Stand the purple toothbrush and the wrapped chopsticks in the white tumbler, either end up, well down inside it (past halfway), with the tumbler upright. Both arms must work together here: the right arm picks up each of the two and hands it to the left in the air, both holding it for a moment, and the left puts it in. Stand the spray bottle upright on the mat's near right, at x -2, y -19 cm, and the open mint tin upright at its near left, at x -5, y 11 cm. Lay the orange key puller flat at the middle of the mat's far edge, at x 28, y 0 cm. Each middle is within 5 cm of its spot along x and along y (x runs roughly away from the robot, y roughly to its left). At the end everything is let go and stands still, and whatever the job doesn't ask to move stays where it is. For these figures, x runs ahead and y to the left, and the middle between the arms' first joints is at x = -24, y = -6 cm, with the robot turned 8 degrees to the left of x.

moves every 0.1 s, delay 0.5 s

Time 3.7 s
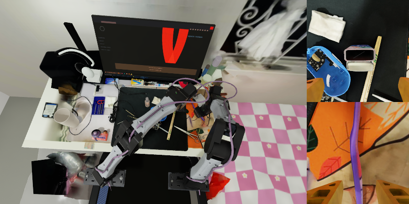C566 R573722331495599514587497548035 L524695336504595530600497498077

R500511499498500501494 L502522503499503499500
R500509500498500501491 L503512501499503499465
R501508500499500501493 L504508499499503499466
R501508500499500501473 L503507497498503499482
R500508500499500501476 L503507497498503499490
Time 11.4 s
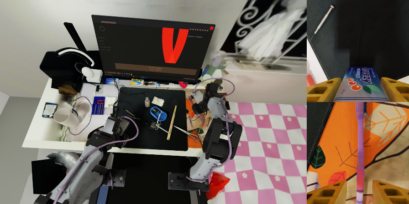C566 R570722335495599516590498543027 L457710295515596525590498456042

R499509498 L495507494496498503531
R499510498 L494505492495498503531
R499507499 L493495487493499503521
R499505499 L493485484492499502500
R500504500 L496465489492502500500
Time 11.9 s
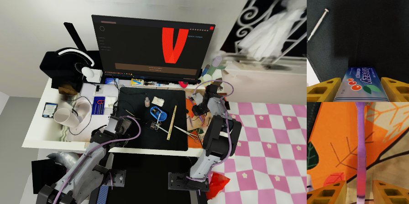C566 R570725334494599513590500543027 L458712297515595527589498455042

R499504499 L501448497494505496500
R499504500 L506434511498508490495
R499504500 L508429517500511486495
R499504499 L509427524501513483491
R499504499 L510427527501514480494
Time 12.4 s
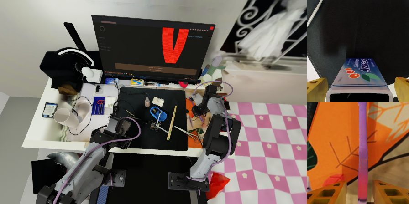C566 R570727333494599511590501543027 L457710294514597521589497455071

R499503499 L511428529501514479491
L511427528501514478494
L511425529503513478491
L510424531504512478494
L512435531506510481493
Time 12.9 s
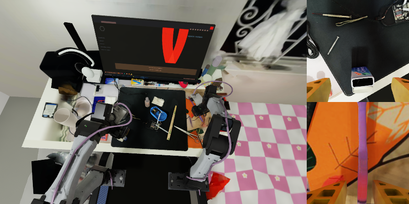C566 R570727334494599511590501543027 L459680307532591527584486447062

L514446530507508484500
L514470519504506489500
L511485512502503493500
L507496504499502496500
L505498503499501497500
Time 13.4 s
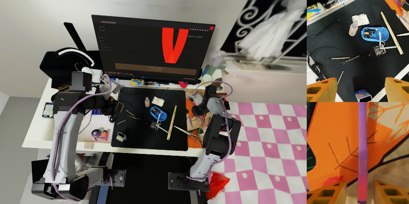C566 R570727334494599511590501543027 L461649326555576533572475435049

L504498504499501497500
L503497504
L503497504
L503497503
L502498502
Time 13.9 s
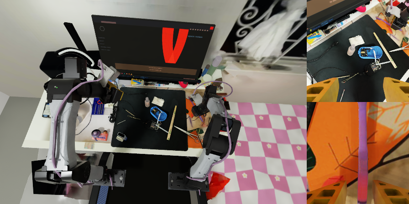C566 R570727334494599511590501543027 L463642331562571534568474431048

hold
hold
hold
hold
hold
hold
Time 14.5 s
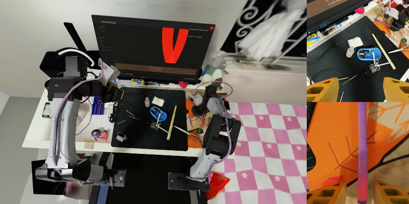C566 R570727334494599512590501543027 L464641332563569534567473431048

R500501499499500500488
R499501499499500500488
R500501499499500500479
R500501498499500500484
R501501498499500500491
R500501498499500500491
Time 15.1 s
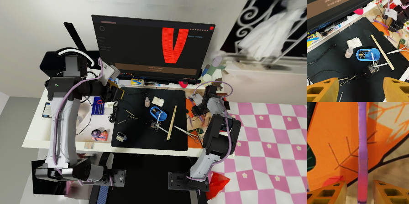C566 R570727334493599512590501543019 L464641331564569533567472431048

R500501498499500500491
R500501498
R500501498
R500501498
R500501498
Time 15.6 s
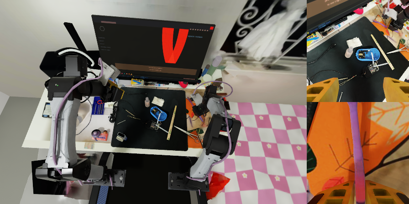C566 R570727334493599512590501543010 L464641331564569533567472431048

R500501498
hold
R500493503503499501491
R499485507508499503491
R498470511516499506491
R497455514523499509491
R485439516531498513491
R475425523537497513491
R455420524540496514491
R442422523539496515491
R427428519536495516491
R420431518534494517491
R420430517534495517491
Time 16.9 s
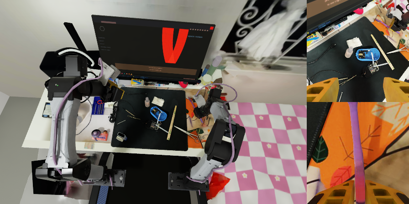C566 R568720331482595527590505543010 L464641331564569533567472431047

R423428517534496517491
R423425516535497517491
R423422515536497518491
R423425514535497519491
R426427514534498519491
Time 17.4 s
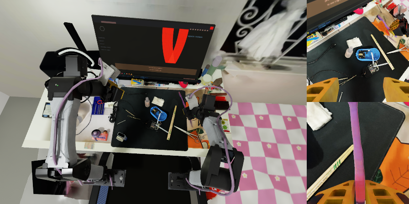C566 R538702331463576554586505551010 L464641331564569533567472431047

R427423512535498520491
R426416510536498521491
R429419507534497521491
R432425504531497520491
R446438502525497517491
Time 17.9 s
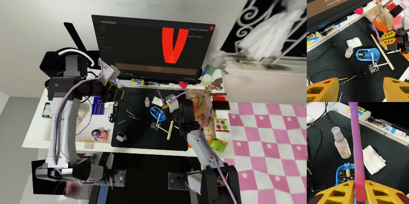C566 R509691329446555564579505561010 L464641331564569533567472431047

R457444502520498514491
R476444505517500513491
R487443508516502512491
R494446508514502511491
R495450507513502511491
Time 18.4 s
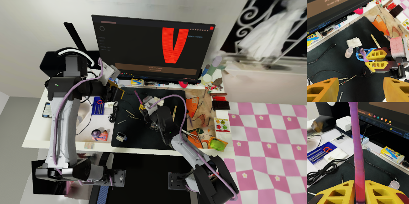C566 R478681325432530567570500571010 L464641331564569533567472431047

R495452506512501510491
R495453506512501510491
R496457504511501509491
R497466501509501507491
R499478499506500505491
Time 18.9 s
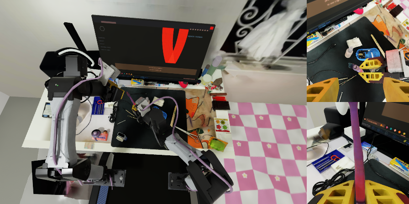C566 R475679326431525568570499572010 L464641331564569533567472431047

R500488499503500502491
R501496500
hold
R500503500
R501504500
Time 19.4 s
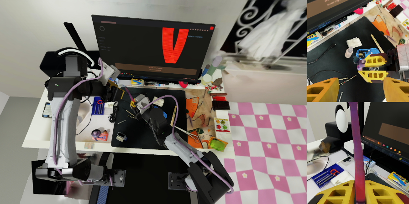C566 R474668327430514570571498571010 L464641331564569533567472431047

R500504500
R500504500
R500504500
R500503500
R500502500
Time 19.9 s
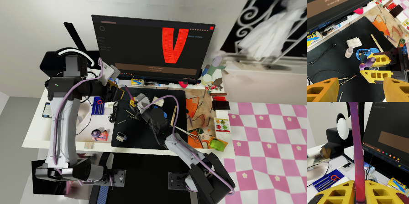C566 R474666327430511570571498571010 L464641331564569533567472431047

hold
hold
hold
hold
L502499503503499500500
L505498507505498501500
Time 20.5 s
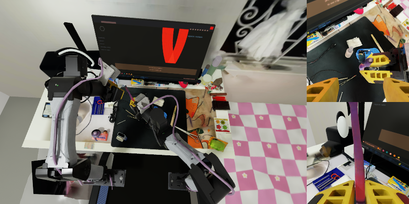C566 R474667327430513570571498571010 L464641331564569533567472431047

L510503511507497500500
L515507512507498500500
L518511510506498499500
L518509510506498499500
L515509506504499499500
L512508502503500500500
L507503500503500500491
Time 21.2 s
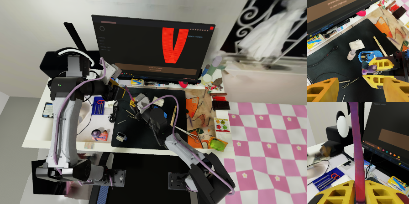C566 R474667327430513570571498571010 L467643334563569536568474431047

L504500498503500500491
L502496498503500499495
L501496497
L501496497
L501497496
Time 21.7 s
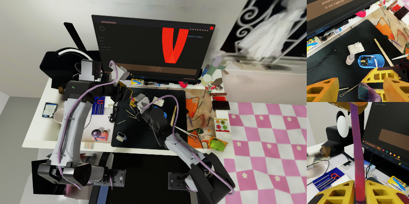C566 R474667327430513570571498571010 L472649336563569536568474431044

L501497497502500500461
L501498498501500500461
L501499500501500500483
L500500501499499499493
L500500501499499499494
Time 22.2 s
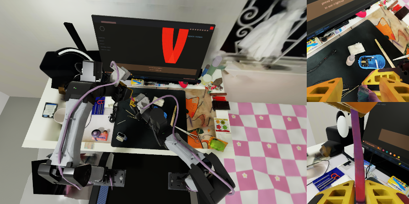C566 R474667327430513570571498571010 L472649336563568537568475431039

L500500500499499499494
hold
hold
hold
hold
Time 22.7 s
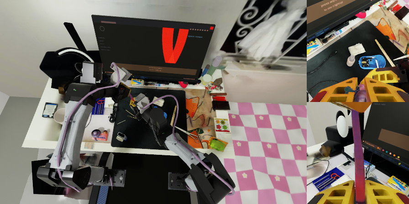C566 R474667327430513570571498571010 L473648336562568538567478430007

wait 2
R502500498500500500526 L499501499498499499494
R503500496499500500526 L497502498497499499494
R509504491497501500520 L485501497498496501494
R515509486495501499500 L472501497500495504494
R528524479486506496500 L450499495501489507494
R537538474477511494500 L435496492501484510494
R545549471467518492500 L423496487501480511493
R551558471460524490500 L417497484501479513493
R553566470455528489500 L415498482501478514493
R553572466451529488500 L414498481500478514493
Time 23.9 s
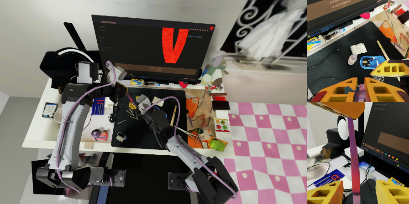C566 R478665322431513571572499570035 L462647336558568544576474441008

R552573464450529487500 L413501483499478514493
R553566465451530487500 L411502486498478514493
R552557462453529489500 L411499486499478514493
R551552460454528490500 L411495486500478515493
R550550460454528490500 L415498486500479514493
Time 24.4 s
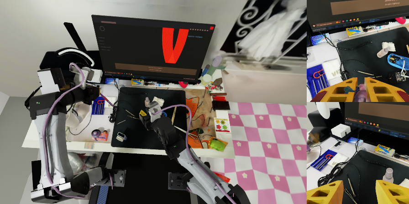C566 R493676314449542575586515549035 L430643331536570562593480469008

R550547460455528489500 L418499488500480514493
R544546465459525491500 L435501492499485513493
R540545468463523493500 L450502494498490511493
R530547477472518495500 L470500498498496510493
R521547485480514497500 L482498500498499508493
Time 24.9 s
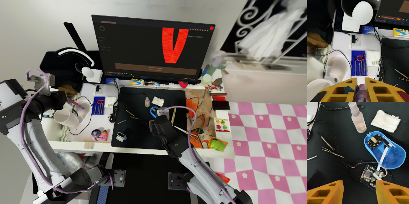C566 R508692306476579556597522511035 L395642322505572569599487507008

R512546489487508498500 L489497501498501508493
R509548489491505498500 L490498501498501507493
R509541486491503497500 L490498501498502507493
R509531484491502497500 L490498501498502507493
R508519486493502497500 L492499501498502507493
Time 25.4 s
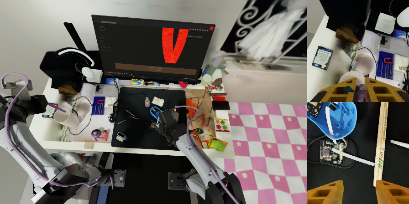C566 R520708301494596529597512480035 L379643318490572569597492523008

R508514486493502497500 L494500499498502505493
R508512485493502497500 L497501499499501503493
R509512484492502497500
R509512483492502497500
R509512483491502497500
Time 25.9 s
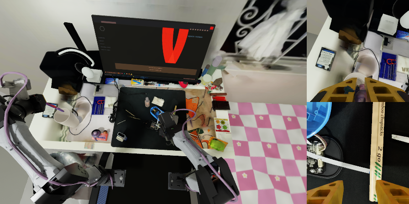C566 R521719301496597525597510477035 L377642318488572568597495523008

R508511484492502497500
R507507488494502497500
R505503492496501498500
R503501496
hold
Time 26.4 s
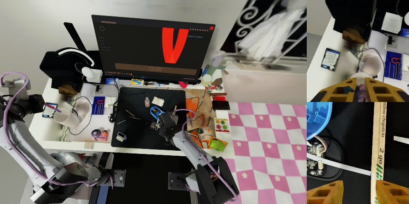C566 R522721300496597524597510477035 L376642318486572567598499522008

hold
hold
hold
hold
R500499502
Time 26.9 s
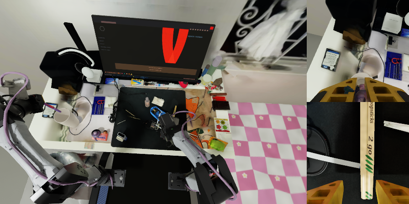C566 R523723297499598518597506475035 L376642318486572568598499522008

hold
hold
hold
hold
R500503500499500500494 L501502501500501503493
R501507498497500499494 L502505503501502505493
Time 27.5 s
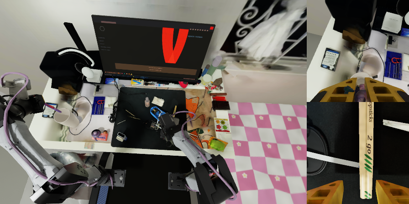C566 R524723296499598518597506475034 L376643318486573567598498522008

R501509497496500498500 L498523506499502505493
R501508497497500499500 L493536510498501504493
R500506498498500499500 L489549511498501502493
R500505499498500499500 L485555511499501501493
R500505499 L485557510499501500493
R500505499498500499500 L485556511499501500493
R500504499 L488550509499501499493
R500504499 L491543506499502499493
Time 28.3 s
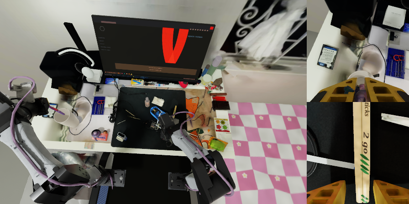C566 R524726295501599513597502474030 L376658319488575565598497522008

R500503499 L495529504
R500503499 L498520503500502500493
R500503499 L500510503
R500503499 L501506503
R500503499 L503501501500503500532
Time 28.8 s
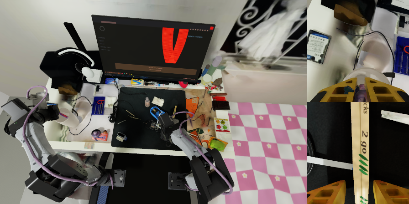C566 R525727295502599512597501474029 L373680320492579561597493523008

R500503499 L505497499500503500532
R500503499 L509491492498504498523
R500503499 L513486485497504497500
R500503499 L521472479497506496500
R500503499 L526457476499508497500
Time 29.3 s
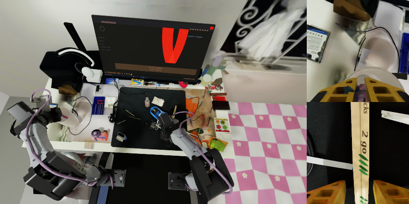C566 R525727295502599512597501474029 L372683320491579561597493523015

R500503499 L540449481501513496500
R500503499 L552451485501517495500
R500503499 L570459494500523492500
R500503499 L582465500499528490500
R500503499 L589470505498530488500
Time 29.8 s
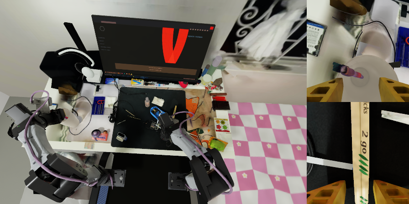C566 R525727295502599512597501474029 L376679315495580559597491521038

R500503499 L587472506497530487500
R500503499 L586470505497529488505
R500503499 L585468504497529488505
R500503499 L585470503497529488500
R500503499 L583471503496528488500
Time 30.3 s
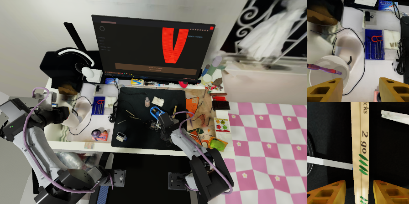C566 R525727295502599512597501474029 L401661317517578560599485492038

R500503499 L581471505497527490500
R500503499 L579468508499526491500
R500503499 L571475510499522492500
R500503499 L563482511499519493500
R500503499 L545495507498513495500
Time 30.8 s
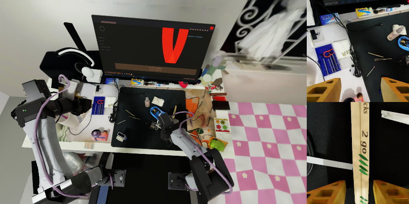C566 R525727295502599512597501474029 L431649324543575551588478458042

R500503499 L532502504497508497500
R500503499 L518502501498504498500
R500503499 L510501501498502499500
R500503499 L505502501
R500503499 L504502501
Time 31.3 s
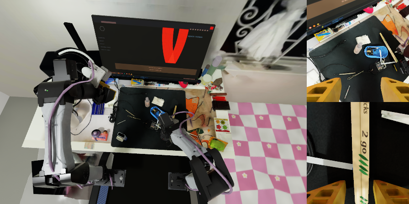C566 R525727295502599512597501474029 L460640331561570537570475433042

R500503499 L504502501
R500503499 L504502501
R500503499 L503501500
R500503499 L502499499
R500503499 L501498498
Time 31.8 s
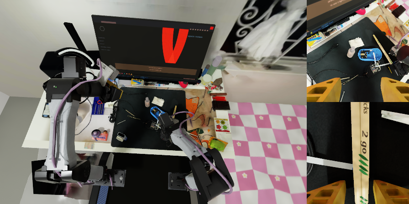C566 R525727295502599512597501474029 L463640331563569535568474431042

R500503499 L501499497
R500503499 L501501498
R500503499 L501501498
R500503499
R500503499
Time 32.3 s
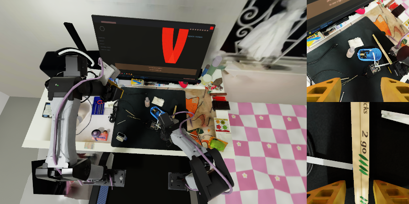C566 R525727295502599512597501474029 L464641332563570534567473431042

R500503499
R500503499
R500503500500500500489
R499502500500500500489
R500502499500500500476
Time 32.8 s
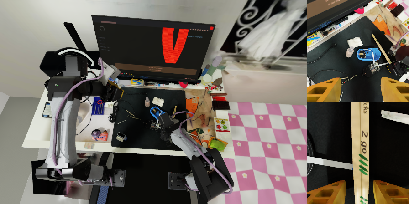C566 R525727295502599512597501474029 L464641331563570534567472431042

R500502498500500500481
R500500497500500500493
R500500497500500500493
R500500498499500500493
R501500498
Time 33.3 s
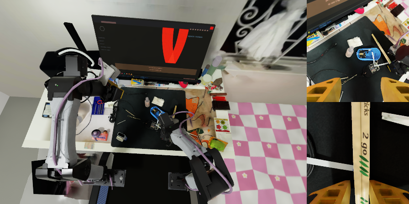C566 R524727295502599512597501474008 L464641331563570534567472431042

R500500498
R500500497
R500500498
R500500498
R500500498
R500500498
hold
R503494498503501498493
R506487497506503496493
R505472502516503494493
R503458509525502493493
R489448520535495496493
R479445529541489498493
R463448535544480503493
R451450541545473507493
R445452545546469508493
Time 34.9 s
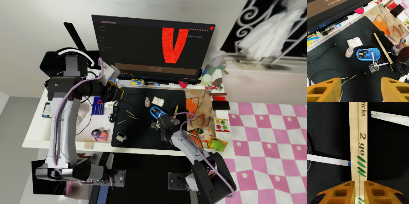C566 R525721295505598521596501473008 L464641331563570534567472431042

R441452547547467509493
R439447544549466510493
R435441540550464512493
R434436536551463513493
R435431532552462514493
